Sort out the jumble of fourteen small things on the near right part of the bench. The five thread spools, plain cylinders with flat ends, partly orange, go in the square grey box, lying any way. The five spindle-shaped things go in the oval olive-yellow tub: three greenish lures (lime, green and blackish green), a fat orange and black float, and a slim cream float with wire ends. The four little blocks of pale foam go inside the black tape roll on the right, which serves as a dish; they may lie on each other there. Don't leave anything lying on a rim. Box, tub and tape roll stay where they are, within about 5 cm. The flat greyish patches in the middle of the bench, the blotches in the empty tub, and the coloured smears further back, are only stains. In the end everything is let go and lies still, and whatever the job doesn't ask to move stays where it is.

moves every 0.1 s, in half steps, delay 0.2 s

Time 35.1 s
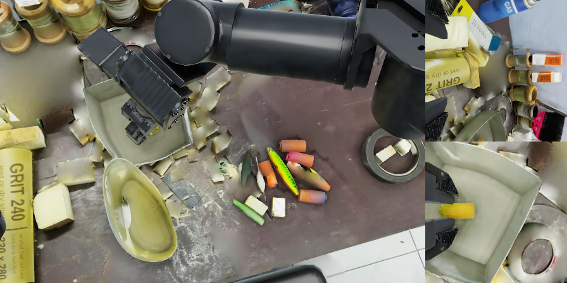C572 R468690319483598513568502574020e551601298 L404661282500557582600500500082e444653171

R500506498
R498504500
R500504500
R500504498
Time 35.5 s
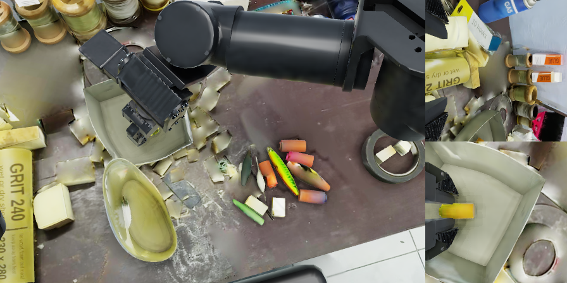C572 R468691319483598512568502574020e550601298 L404661282500557582600500500082e444653171

R500504498
R500504498
hold
hold
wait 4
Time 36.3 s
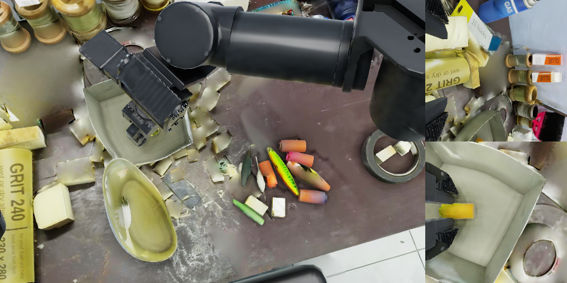C572 R468691319483598513568502573020e550601298 L404661282500557582600500500082e444653171

hold
R500500500500500500514
R500500500500500500511
R500500500500500500509
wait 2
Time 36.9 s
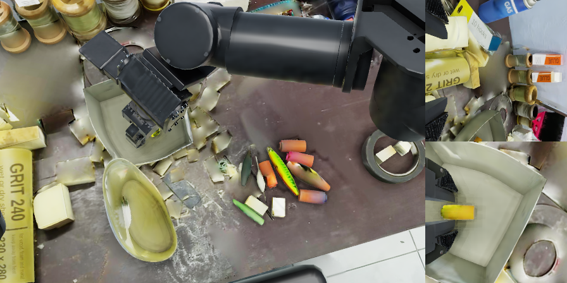C572 R468691319483598513568502574029e550601298 L404661282500557582600500500082e444653171

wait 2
R500468500
R502438500500502500500
R520418503498514500500
R536418499494526499500
